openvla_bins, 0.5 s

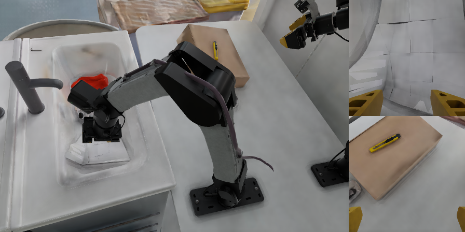R 378 -274 813, -68 2 73, 56 -62 54, 94. L -233 71 762, -38 46 81, 91 2 41, 47. Camera 670, 9 -59 -80

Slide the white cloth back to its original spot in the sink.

128 128 128 128 128 128 255 123 139 143 129 127 127 130
